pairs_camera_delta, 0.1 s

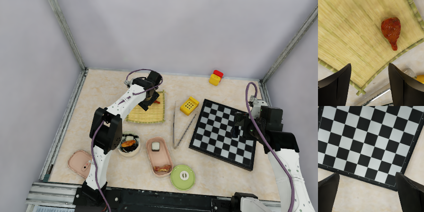R 364 107 814, 2 -14 99, 100 7 -1, 86. L -52 -16 1017, -14 13 98, 65 -74 19, 58. Camera 943, 2 -53 -85

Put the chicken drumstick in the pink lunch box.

R: position x=+0 y=+0 z=+0 | L: position x=+3 y=-37 z=+43 rotation rx=+2.1 ry=+0.0 rz=-17.6 grip=+1
